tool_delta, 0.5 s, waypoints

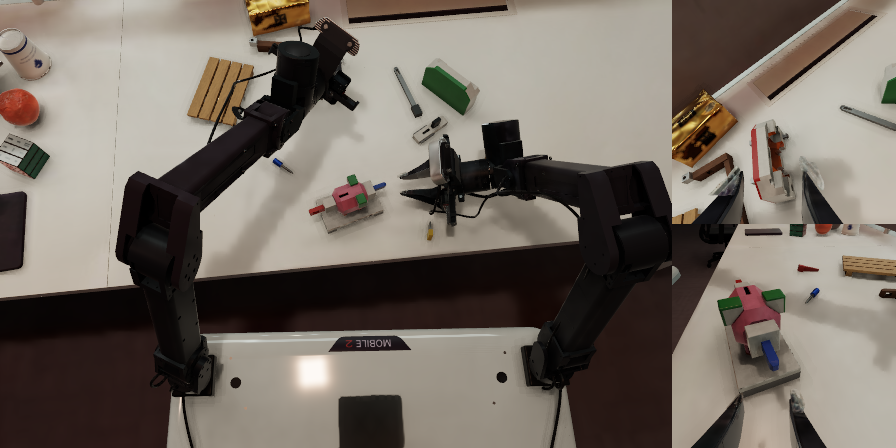R 129 837 367, -95 32 0, -1 -1 100, 27. L -18 733 565, 31 47 83, 82 32 -48, 38. Camera 902, 0 95 33, 100 1 0

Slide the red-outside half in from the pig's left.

R500500500500500500501 L484462509504527461501
